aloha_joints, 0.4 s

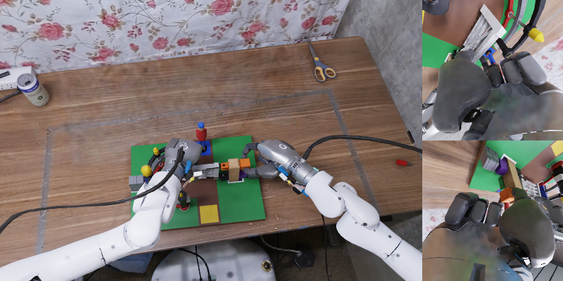R joints -72 -56 -12 -125 -18 -8 3, 474 -129 123, 10 50 -86, -99 12 -5, 24, tips -67 -148 224, -64 -182 227, -24 -140 128, -9 -151 127, 10 -155 115. L joints 12 51 81 -131 44 47 -29, 489 17 118, 0 1 -100, 100 -7 0, 11, tips -62 162 204, -62 182 206, -31 151 116, -11 156 108, 6 158 101. Camera 112 38 1037, 45 -8 -89, -17 -98 0
[0.206, 0.887, 1.405, -2.283, 0.767, 0.826, -0.512, 0.12, -0.062, 0.162, 0.204, -0.062, 0.182, 0.206, -0.031, 0.151, 0.116, -0.011, 0.156, 0.108, 0.006, 0.158, 0.101, -1.259, -0.982, -0.204, -2.188, -0.321, -0.148, 0.055, 0.25, -0.067, -0.148, 0.224, -0.064, -0.182, 0.227, -0.024, -0.140, 0.128, -0.009, -0.151, 0.127, 0.010, -0.155, 0.115]

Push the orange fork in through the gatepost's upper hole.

[0.206, 0.886, 1.405, -2.283, 0.767, 0.825, -0.511, 0.00, -0.062, 0.162, 0.205, -0.062, 0.182, 0.206, -0.031, 0.151, 0.116, -0.011, 0.156, 0.108, 0.006, 0.158, 0.101, -1.279, -0.977, -0.183, -2.144, -0.291, -0.084, 0.030, 0.12, -0.067, -0.148, 0.224, -0.064, -0.182, 0.227, -0.024, -0.140, 0.128, -0.009, -0.151, 0.127, 0.010, -0.155, 0.115]
